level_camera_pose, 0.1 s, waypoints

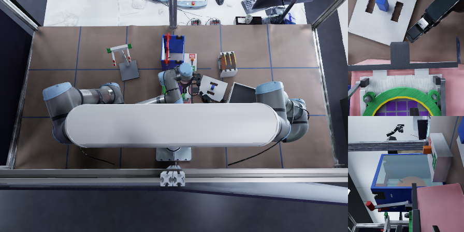R 183 1497 493, -64 0 77, -1 100 0, 43. L 60 1395 501, 1 100 0, -3 0 -100, 0. Camera 1607, -1 98 21, 100 1 0
R546874373436500577499600500043 L515849375501600500497500400000

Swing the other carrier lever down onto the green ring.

R546874373436500577500600500042 L527842387502600501495501400000
